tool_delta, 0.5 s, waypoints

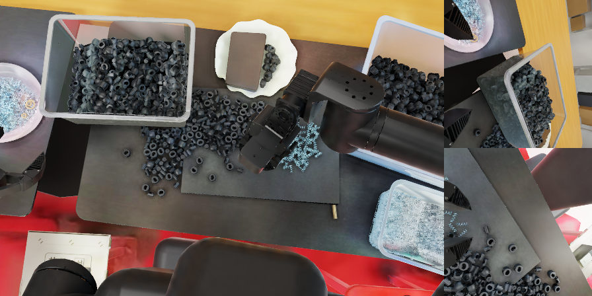R 73 953 141, -22 93 -30, -80 0 60, 40. L -386 883 167, 41 56 72, 86 2 -51, 93. Camera 1007, 0 99 17, 100 0 0

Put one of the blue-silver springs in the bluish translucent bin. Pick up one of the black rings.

R500500500500500500501 L497537510492494509487
